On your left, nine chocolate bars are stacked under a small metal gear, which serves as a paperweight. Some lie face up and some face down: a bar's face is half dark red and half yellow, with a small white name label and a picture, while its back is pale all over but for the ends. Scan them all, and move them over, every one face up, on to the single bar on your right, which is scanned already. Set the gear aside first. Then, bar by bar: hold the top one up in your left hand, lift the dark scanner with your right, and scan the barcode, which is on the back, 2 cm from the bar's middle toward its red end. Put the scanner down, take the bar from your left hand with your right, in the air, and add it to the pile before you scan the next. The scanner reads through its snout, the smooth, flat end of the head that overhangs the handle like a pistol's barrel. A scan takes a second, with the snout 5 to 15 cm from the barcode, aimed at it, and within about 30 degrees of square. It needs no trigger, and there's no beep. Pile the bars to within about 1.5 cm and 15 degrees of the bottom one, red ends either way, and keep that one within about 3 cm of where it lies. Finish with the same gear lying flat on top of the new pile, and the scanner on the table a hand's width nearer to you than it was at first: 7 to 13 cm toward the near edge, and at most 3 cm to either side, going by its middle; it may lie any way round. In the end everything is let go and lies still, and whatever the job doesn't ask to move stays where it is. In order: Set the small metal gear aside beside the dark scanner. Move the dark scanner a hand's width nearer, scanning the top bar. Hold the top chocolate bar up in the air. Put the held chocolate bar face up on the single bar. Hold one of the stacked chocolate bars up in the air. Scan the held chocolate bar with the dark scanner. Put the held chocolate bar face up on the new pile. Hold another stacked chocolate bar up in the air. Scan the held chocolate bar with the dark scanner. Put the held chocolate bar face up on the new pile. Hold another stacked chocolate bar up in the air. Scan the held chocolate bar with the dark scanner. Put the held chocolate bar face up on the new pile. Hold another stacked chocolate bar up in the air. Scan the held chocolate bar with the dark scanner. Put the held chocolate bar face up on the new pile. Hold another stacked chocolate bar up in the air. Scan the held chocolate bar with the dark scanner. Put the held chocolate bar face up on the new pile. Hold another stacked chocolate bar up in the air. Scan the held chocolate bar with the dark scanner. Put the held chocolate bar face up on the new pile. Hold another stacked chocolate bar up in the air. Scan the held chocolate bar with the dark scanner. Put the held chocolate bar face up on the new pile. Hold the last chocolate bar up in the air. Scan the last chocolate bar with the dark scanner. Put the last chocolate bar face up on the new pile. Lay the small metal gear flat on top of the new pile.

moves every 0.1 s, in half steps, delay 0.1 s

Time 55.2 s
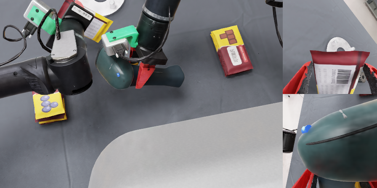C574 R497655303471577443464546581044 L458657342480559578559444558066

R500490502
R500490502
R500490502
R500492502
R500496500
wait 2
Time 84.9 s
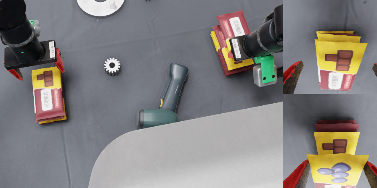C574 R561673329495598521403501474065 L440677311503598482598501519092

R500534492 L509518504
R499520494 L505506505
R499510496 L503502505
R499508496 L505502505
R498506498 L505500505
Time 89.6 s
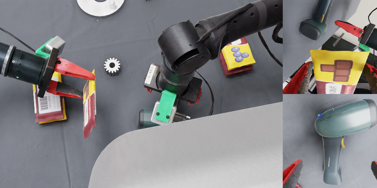C574 R516669299498600497404499529085 L473653297591537482541413528066

R503596486
R504586482
R503562486497500497500
R501542488
R498522491
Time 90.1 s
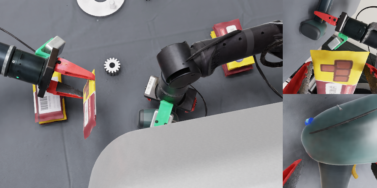C574 R517686299500600497404501529085 L473653297591537482541413528066

R499512494
R499506496
R498504498
R498504498
R498504498
R498504498
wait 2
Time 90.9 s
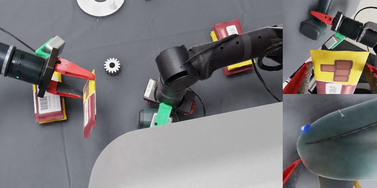C574 R517688298500600496404501528085 L473653297591537482541413528066

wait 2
R500500500500500500460
R500500500500500500460
R500500500500500500460
R500500500500500500460
R502500500500500500460
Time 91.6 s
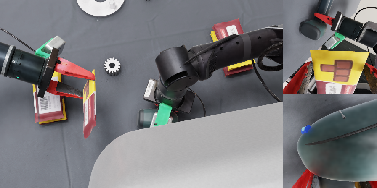C574 R517688298500600496404501528044 L473653297591537482541413528066

R500500500500500500460
R500500500500500500460
R500492500
R500484500
R497446495501500516490
R494412489502498531490
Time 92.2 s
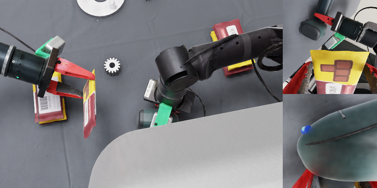C574 R516687296498600495404500529044 L473653297591537482541413528066

R499404496505498544490
R503414503508500549490
R511448504506502530490
R514474509504502511490
R504488509
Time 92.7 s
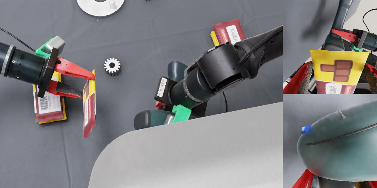C574 R515671293469595496408471527044 L473653297591537482541413528066

R499490504
R497492503
R496492501
R495492503
R497492503
R498494502
hold
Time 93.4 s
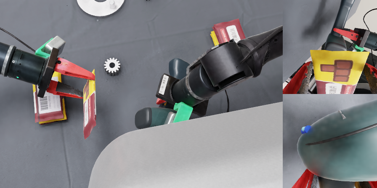C574 R515670294468595497409470527044 L473653297591537482541413528066

hold
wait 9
R503512505500500492490
R504522509499502484490
R505560515498502463490
R505594515495502448490
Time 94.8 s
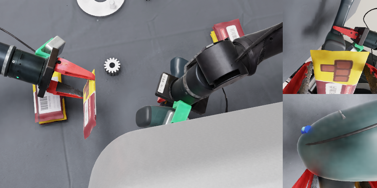C574 R517673296476597498407477528044 L473653297591537482541413528066

R496590501494500460490
R489570483492498478490
R494540482494498490490
R500520490
R503508497
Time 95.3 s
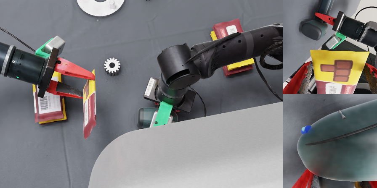C574 R517688298499600496404500529044 L473653297591537482541413528066

R503506497
R503506497
R503506497
R503504497
R503502497
R501502496
hold
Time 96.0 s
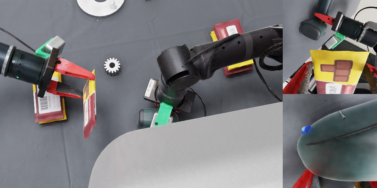C574 R517688298499600496404500529044 L473653297591537482541413528066

R500500498500500498540
R500498500500500500540
R500474500500500500538 L500508502497500505490
R502450500500502500518 L501518506496500511490
R498416510504496501500 L506550522490500537490
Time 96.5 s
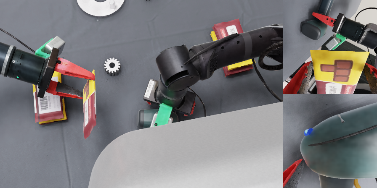C574 R517686297500600494404501529085 L473654297590539482543415530066

R497396516505490503500 L512576537483500560490
R484396527510462508500 L531574554482498576490
R473406539514438513500 L544566563482494586490
R448422534516420512500 L560538572487490587490
R430430530520408510500 L570514574490486586490
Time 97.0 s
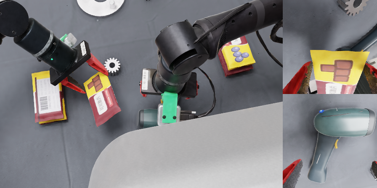C574 R513665300495600498400495494087 L474673308552582476580463548066

R421462514519420508500 L568492564496488569490
R427490505516440503500 L567482551499492551490
R451528500508468500500 L543486530500496529490
R472556496502488500500 L521492515500500510490
R490558492 L503496505
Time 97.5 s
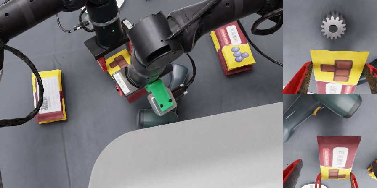C574 R497661304489599508418495443087 L486673319513596475583504556066

R499548494 L495498505
R501526496 L495498503
R502512498 L495498503
R502504500 L497498503
R502502500
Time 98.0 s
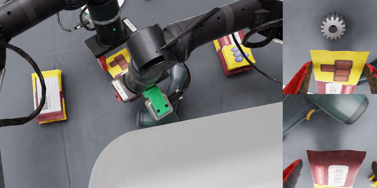C574 R497668304489599506419494442087 L486673320512596475582505557066

hold
hold
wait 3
R500502500500500500460
R500500502500500500460
R500500502500500500460
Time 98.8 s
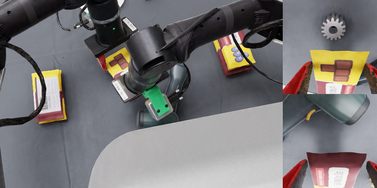C574 R497669304489599506419495442069 L485673320512596475582505557066

R500500500500500500460
R500500500500500500460
R498500500498500500460
hold
hold
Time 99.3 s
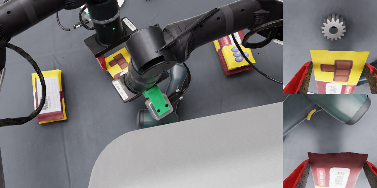C574 R497669304489599506419495442065 L485673320512596475582505557066

hold
hold
L500498498500500500527
L500498498500500500527
L495476505502500500523
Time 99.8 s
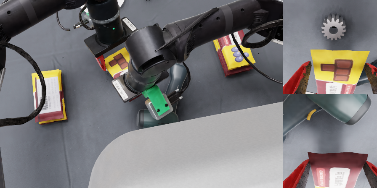C574 R497669304490599506418495442065 L485672320512596475582505557078

L490454510502502500505
R510500502502502500490 L459456508504508499500
R518498504 L428472503508514500500
R556496516500506498490 L382500487510522500500
R594494530503512495490 L354516475513530499500
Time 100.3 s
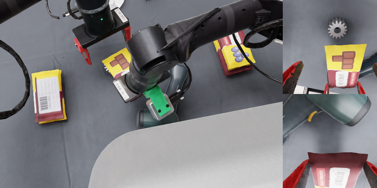C574 R499669304490599506418495443065 L478664321511597478587501549092

R631490547505520495490 L342528466510530500500
R647486556507522495490 L343534460507532504500
R658482565509524496490 L377532463503526505500
R661480567509526498490 L405528467499520504500
R660476567510528500490 L447518480500512502500
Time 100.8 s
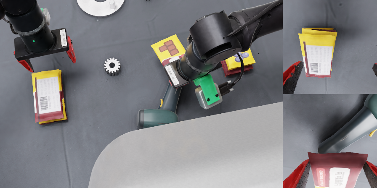C574 R528667313494599510411499454065 L446669314505598483598499521092

R657474568512530501490 L476510487
R635476558510526502490 L491504494
R612478549510522502490 L497504495
R571484532506514501490 L497504497
R535490516504506501490 L497506497
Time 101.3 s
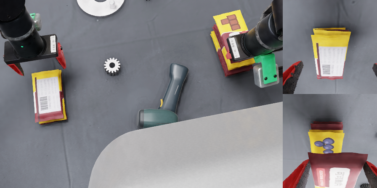C574 R559662325496598518404502473065 L442670312504598483598499518092

R511494506 L497504497
R502496502 L497504497
R500496502 L497504497
R500496502 L498504498
R500496502
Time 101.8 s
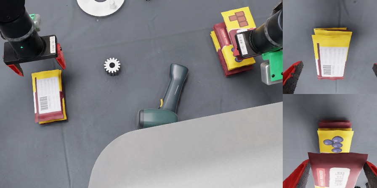C574 R561662326497598519403502474065 L442671312504598483598499518092

R500496502
hold
hold
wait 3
R500514500 L498514500
R500528500 L496528499
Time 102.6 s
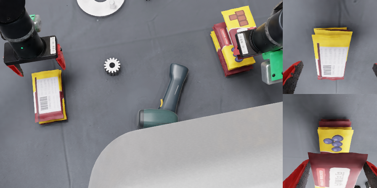C574 R561661327496598520404501474065 L442671312503598483598500517092

R500554498 L497548495
R501574494 L495558497
R502570490 L497550495
R499558487 L500536498
R498536491 L503518503
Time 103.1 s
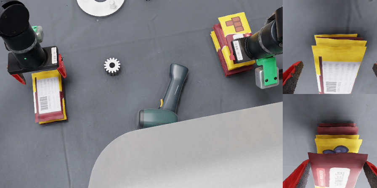C574 R561672327496598521404501474065 L440682311503598482598500518092

R497522493 L503508503
R499512496 L503500503
R499506496 L501500504
R498504498
R498504498
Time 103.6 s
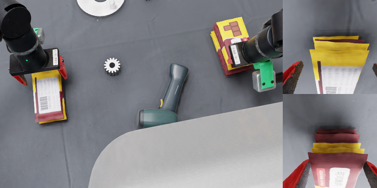C574 R561675327496598520404501474065 L440683311503598482598500517092

R498506498
R498504498
hold
hold
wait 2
R502500500500500500521 L500500500500500502460
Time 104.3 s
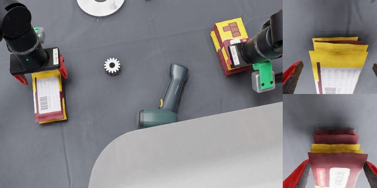C574 R561676326496598520404501473065 L440684311503598482598500518092

R500500500500500500521 L500500500500500502460
R500500500500502502517 L500500498500500500460
L500500500500500500460
L498500498500500502460
L498500498500500500460
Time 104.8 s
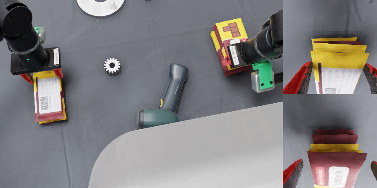C574 R560676326495598520404501473085 L440684311503598482599500517066

hold
L500492500
R500498500 L500482500
R498476498 L505462507505494503490
R495454497 L505442513513490505490
R468454485496510501500 L517440536537476510490
R445462472494520501500 L525448556556460514490
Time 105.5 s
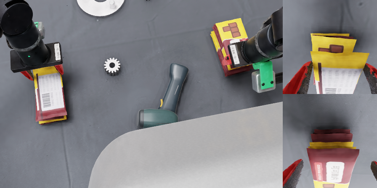C574 R560672325495598518403500477085 L442677313501599490597502525066

R400476444487526503500 L539448566570454509490
R369484425483532504500 L544446571579450505490
R354488418481532504500 L546446571582452497490
R351488415481532502500 L550448570582454491490
R365488422484528501500 L549462556570464486490
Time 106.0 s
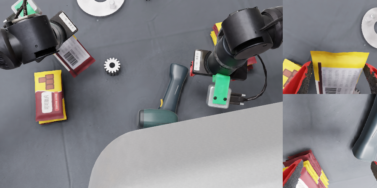C574 R537668310497600505401497512085 L450662333485584552574474562066

R380488429484524499500 L553466548565474485490
R420490454490512498500 L537482528541486490490
R452492475496502499500 L526496512520496494490
R482496490 L512500503507498497490
R494498499 L504498501
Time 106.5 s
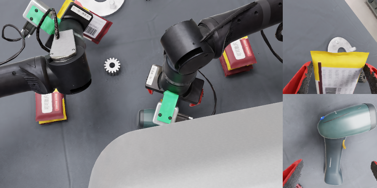C574 R517667297498600495404499528085 L457657342480560578559444558066

hold
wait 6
R500512500
R500526500
R500560498
R502590492
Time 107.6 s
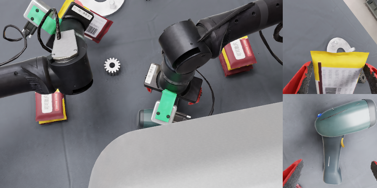C574 R516669299498600497404499529085 L458657342479559578559444558066

R505596485497500497500
R506588483
R503562484
R501544486
R500524492
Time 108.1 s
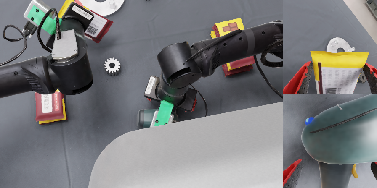C574 R517686299499600497404500529085 L458657342479559578559444558066

R499512496
R499506496
R497504495
R497504495
R499504496
R499502496
hold
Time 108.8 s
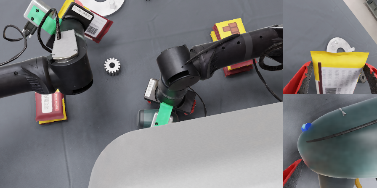C574 R517688298500600496404501529085 L458657342479559578559444558066

hold
hold
R500500500500500498460
R500500500500500498460
R500500500500500500460
R502500500500500500460
